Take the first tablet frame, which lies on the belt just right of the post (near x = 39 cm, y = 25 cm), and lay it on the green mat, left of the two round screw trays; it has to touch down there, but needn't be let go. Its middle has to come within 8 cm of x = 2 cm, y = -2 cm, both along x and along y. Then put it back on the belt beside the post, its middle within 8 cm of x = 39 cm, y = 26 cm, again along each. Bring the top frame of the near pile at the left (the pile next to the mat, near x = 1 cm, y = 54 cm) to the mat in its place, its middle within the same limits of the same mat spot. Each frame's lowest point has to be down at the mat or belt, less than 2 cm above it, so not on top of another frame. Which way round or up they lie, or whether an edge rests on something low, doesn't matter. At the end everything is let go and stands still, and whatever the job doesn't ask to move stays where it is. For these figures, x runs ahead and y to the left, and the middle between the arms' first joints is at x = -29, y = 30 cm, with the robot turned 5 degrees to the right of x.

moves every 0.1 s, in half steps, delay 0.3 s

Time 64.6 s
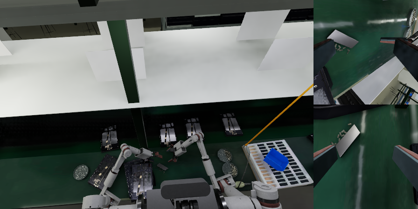C551 R508820371445583494489500599078e590797310 L492811363569573501572431503080e401798296

R489498479e509506489 L479500481492502496500
R489498477500502502500e511506489 L479500481492502496500
R487498479 L479500481492500496500
R489500481 L481500483492500498500
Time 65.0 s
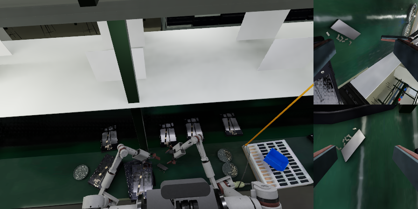C551 R506819367443582494489500599078e589798307 L488811358571570496570429507080e399798294

R489498481500500502500 L481500485492502498500
R489498479 L479498483492502496500
R487498479500500502500 L477498483492500496500
R487498479e509506491 L477500483492500496500
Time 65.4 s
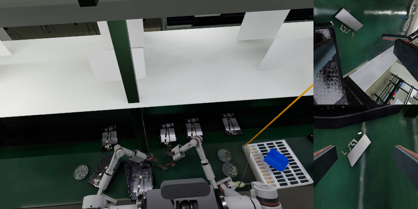C551 R504818363443582494489500599078e590799305 L484811354573568491568428510080e395798291

R487500479500502502500e511506491 L479500483492502498500
R489500479 L479500481492502498500
R489498477500500502500 L479498483494502496500
R489498483 L481500485494500498500
